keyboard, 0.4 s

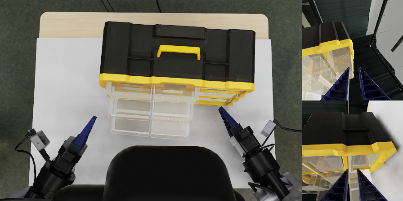R 216 1134 148, -46 10 88, 6 100 -8, 21. L -150 950 99, 49 -28 83, -2 -95 -31, 22. Camera 1233, 0 99 16, 100 0 0

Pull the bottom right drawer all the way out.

R> d3 r1 w19 x2
